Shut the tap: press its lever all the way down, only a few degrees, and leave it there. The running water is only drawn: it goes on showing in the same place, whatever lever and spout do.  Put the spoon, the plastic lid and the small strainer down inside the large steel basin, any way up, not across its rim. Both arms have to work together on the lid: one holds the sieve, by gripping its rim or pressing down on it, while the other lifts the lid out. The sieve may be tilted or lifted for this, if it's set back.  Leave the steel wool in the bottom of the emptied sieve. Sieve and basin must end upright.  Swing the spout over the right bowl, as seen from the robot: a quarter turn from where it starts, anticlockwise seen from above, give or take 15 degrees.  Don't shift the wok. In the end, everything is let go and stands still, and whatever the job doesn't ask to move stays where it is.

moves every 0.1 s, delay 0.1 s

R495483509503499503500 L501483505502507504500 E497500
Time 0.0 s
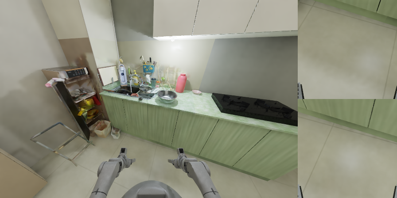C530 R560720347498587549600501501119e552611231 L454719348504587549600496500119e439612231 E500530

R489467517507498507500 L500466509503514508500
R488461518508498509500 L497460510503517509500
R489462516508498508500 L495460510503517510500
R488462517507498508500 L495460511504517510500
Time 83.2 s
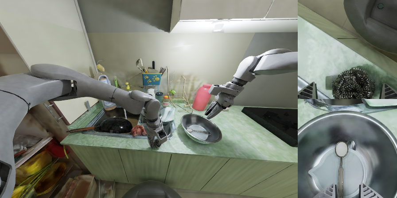C530 R600600364474596507525500597029e628512275 L513638340515599509411517457084e426514321 E500530

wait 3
L500500500500500500495
L500500500500500500495
L500500500500500500492
L500500500500500500492
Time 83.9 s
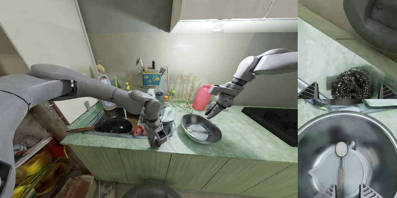C530 R600600364474596507525500597029e628512275 L513638339515599508411517457078e426514321 E500530

L500500500500500500492
L500500500500500500492
L500500500500500500492
L500500500500500500492
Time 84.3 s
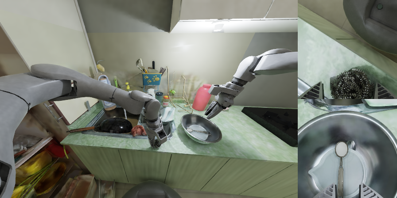C530 R600600364474596507525500597029e628512275 L513638339515599508411517457064e426514321 E500530

L500500500500500500492
L500500500500500500492
L500500500500500500492
L500500500500500500492
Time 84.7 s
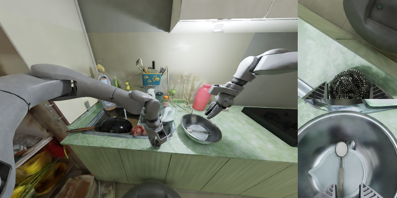C530 R600600364474596507525500597029e628512275 L513639339515599508411517457051e426514321 E500530

L500500500500500500492
L500500500500500500492
L500500500500500500495
L500500500500500500495
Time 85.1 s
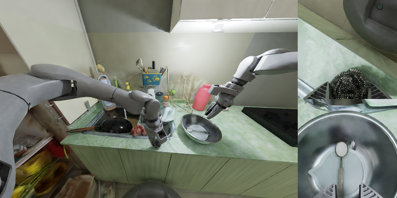C530 R600600364474596507525500597029e628512275 L513639339515599508411517457048e425514321 E500530

L499481507500500500506
L498462515
L498456533504499499500
L496463542506499499500e497473490
